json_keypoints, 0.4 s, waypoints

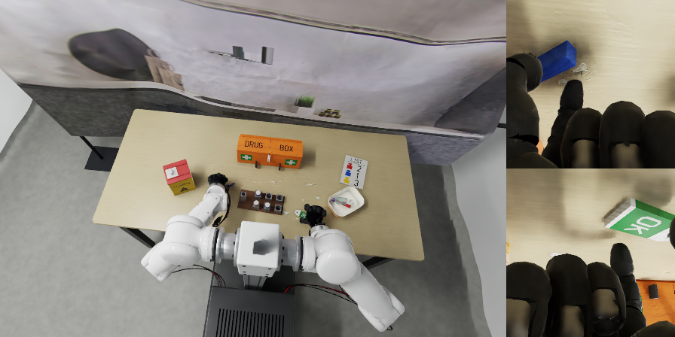R 288 -218 19, 18 46 -87, -94 35 -1, 39, tips -47 -139 187, -29 -185 189, -25 -129 97, -21 -133 86, 2 -125 79. L 394 192 24, 12 -38 -92, 80 59 -13, 27, tips -36 131 200, -15 162 194, -20 121 109, -9 124 99, -1 122 84. Camera -181 10 1372, 46 3 -89, 10 -100 1
{"right": {"points": [266.3, -273.1, 122.9, 315.9, -227.9, 19.1, 260.5, -207.3, 18.4], "thumb": [-46.6, -139.2, 186.5], "index": [-28.8, -185.2, 188.8], "middle": [-25.3, -128.8, 97.5], "ring": [-20.9, -133.5, 86.5], "little": [2.0, -124.7, 79.1]}, "left": {"points": [379.0, 237.1, 133.8, 412.9, 205.8, 20.5, 375.2, 177.9, 26.9], "thumb": [-35.7, 130.8, 200.2], "index": [-15.4, 161.7, 194.5], "middle": [-20.4, 121.2, 109.5], "ring": [-8.7, 123.6, 99.1], "little": [-0.5, 121.6, 84.2]}}

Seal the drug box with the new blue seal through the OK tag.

{"right": {"points": [269.5, -268.4, 112.1, 300.9, -216.4, 8.1, 282.1, -209.5, 7.8], "thumb": [-38.3, -145.3, 185.4], "index": [-22.6, -176.3, 185.4], "middle": [-25.4, -128.9, 97.4], "little": [2.1, -124.6, 79.3]}, "left": {"points": [379.6, 233.6, 120.4, 402.1, 194.2, 8.9, 386.2, 182.4, 11.6], "thumb": [-26.7, 138.3, 198.0], "index": [-10.1, 152.1, 188.8], "ring": [-8.7, 123.6, 99.0]}}
